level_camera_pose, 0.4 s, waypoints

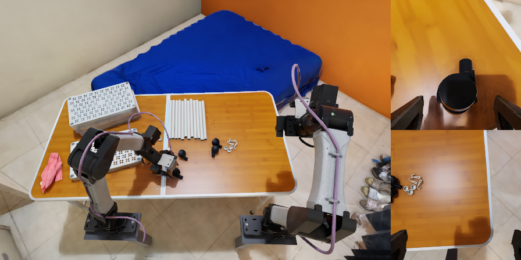R 326 634 404, 1 88 47, 100 1 -4, 90. L -115 914 363, 65 71 -27, -39 0 -92, 62. Camera 947, -1 85 53, 100 1 0
R582659351501588547600501496090 L471729341565571473461500408062

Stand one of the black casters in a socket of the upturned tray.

L474731339565571473461501408062
